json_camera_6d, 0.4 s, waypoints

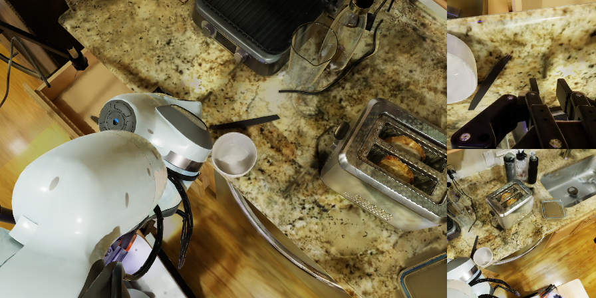R -84 -84 969, 22 -12 97, -66 -75 6, 26. Camera 1018, 0 -28 -96
{"arm": {"position": [-0.084, -0.084, 0.969], "rotation": [-0.717, 0.651, 0.248, -0.660, -0.749, 0.059], "gripper": 0.026}}

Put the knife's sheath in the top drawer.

{"arm": {"position": [0.019, -0.138, 0.982], "rotation": [-0.904, 0.422, 0.073, -0.404, -0.897, 0.180], "gripper": 0.034}}
